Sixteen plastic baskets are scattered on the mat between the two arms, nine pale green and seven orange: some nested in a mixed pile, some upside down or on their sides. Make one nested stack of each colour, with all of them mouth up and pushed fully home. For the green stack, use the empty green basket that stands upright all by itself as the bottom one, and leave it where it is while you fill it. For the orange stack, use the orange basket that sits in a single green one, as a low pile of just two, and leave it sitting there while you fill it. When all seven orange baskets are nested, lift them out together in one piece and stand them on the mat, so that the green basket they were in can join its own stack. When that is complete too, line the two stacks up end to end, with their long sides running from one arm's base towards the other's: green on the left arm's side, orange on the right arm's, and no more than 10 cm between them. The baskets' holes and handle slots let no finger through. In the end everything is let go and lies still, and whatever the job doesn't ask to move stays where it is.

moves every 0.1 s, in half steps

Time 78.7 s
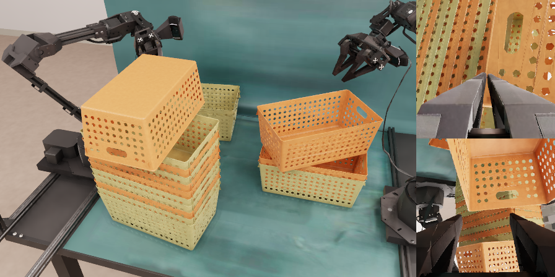C538 R583625478435572475526491404040 L464620474537544418498412452000

R449488506509498482500 L457478516510504512500
R447492506508498481500 L457478503510506512500
R444494508508500479500 L452474494512508513500
R432492503509498476500 L441470487514510512500
R447492504509498482500 L460478494509506510500
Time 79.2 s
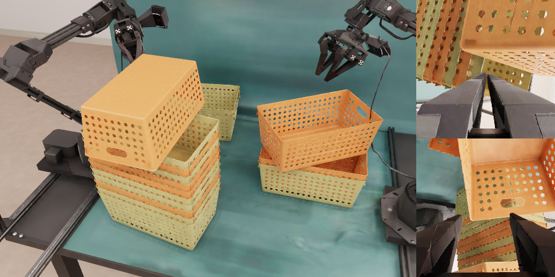C538 R571624477449583477527489404040 L450615472527557422498419441000

R453494504510498484500 L472482478509504508500
R454494506508500485500 L475482460509506508500
R449496504509500482500 L470480445513512508500
R459494503506498487500 L482486462509508508500
R475494506506498494500 L489488459506506504500
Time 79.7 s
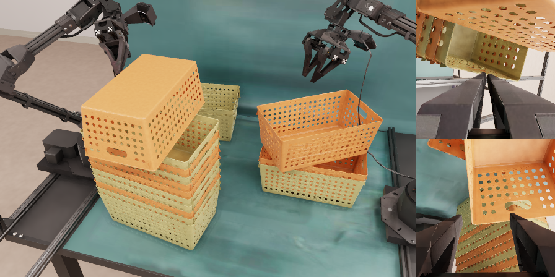C538 R563624476459588478527489404040 L442611462520566427497426433000

R488494508 L492488450505504503500
R490494509 L495488451505506503500
R492494509 L496490449504506501500
R492496507 L503492449502504499500
R492494507 L507494462
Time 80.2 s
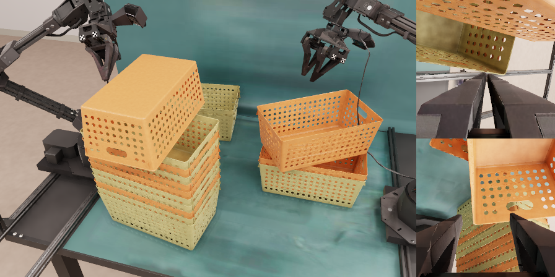C538 R563624477459589479527490404040 L436609450517569430491430429000

R494498506 L510496465499500496500
R495500504 L516500465499494496500
R496498501 L514500464
L517504467497496497500
L522508470496492495500
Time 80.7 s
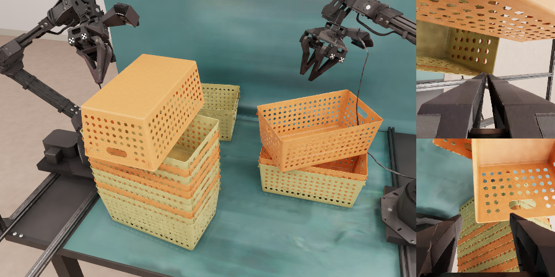C538 R562623477459589480527491404040 L435607444522567429486431429000

L522512470498492494500
L521514472499494496500
L521516481
L524516482500494500500
L527518481498492501500
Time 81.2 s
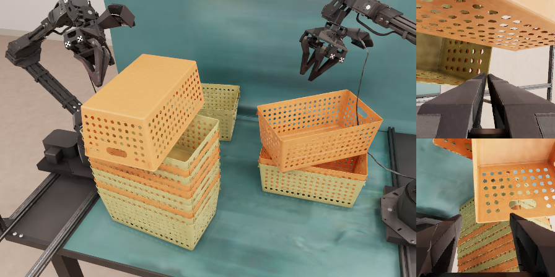C538 R562623477459589480527491404040 L436607441528564428482430431000

L526518475497494497500
L524520476499492496500
L521518479
L517516482
L522516489504496505500
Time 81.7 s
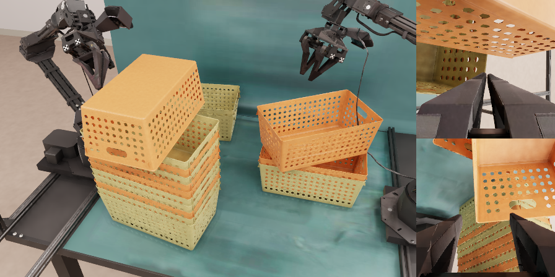C538 R562623477459589480527491404040 L436608439532560427480429432000

L520516489504496507500
L520516489502496506500
L517516488502496506500
L516512491502496506500
L511510494
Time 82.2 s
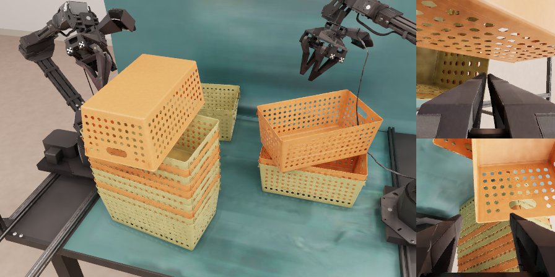C538 R562623477459589480527491404040 L438609438532562428482429432000

L505504496
hold
hold
hold
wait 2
R501532502
